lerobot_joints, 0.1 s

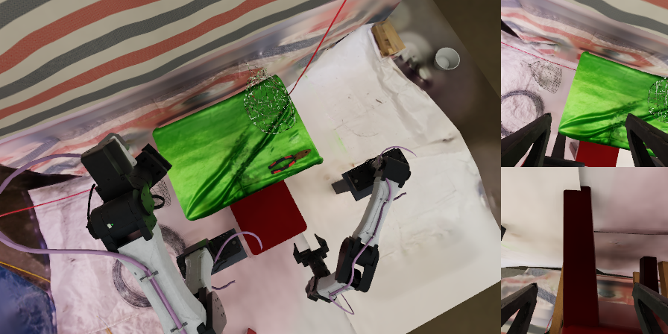R joints 131 188 124 -63 27 -41, -146 -24 167, 70 -10 -71, 2 99 -12, 89. L joints 0 69 88 -78 0 -17, 263 309 752, 53 -1 -85, 24 -96 16, 70. Camera 51 138 1387, 15 -8 -99, -44 -90 0
{"right_j1.pos": 130.9, "right_j2.pos": 187.8, "right_j3.pos": 124.3, "right_j4.pos": -63.5, "right_j5.pos": 27.5, "right_j6.pos": -41.2, "right_grip.pos": 99, "left_j1.pos": -0.1, "left_j2.pos": 69.0, "left_j3.pos": 88.3, "left_j4.pos": -77.7, "left_j5.pos": 0.3, "left_j6.pos": -17.0, "left_grip.pos": 78}

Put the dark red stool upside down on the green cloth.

{"right_j1.pos": 129.4, "right_j2.pos": 188.6, "right_j3.pos": 119.0, "right_j4.pos": -59.5, "right_j5.pos": 30.8, "right_j6.pos": -43.4, "right_grip.pos": 100, "left_j1.pos": -0.1, "left_j2.pos": 69.0, "left_j3.pos": 88.3, "left_j4.pos": -77.7, "left_j5.pos": 0.3, "left_j6.pos": -17.0, "left_grip.pos": 78}
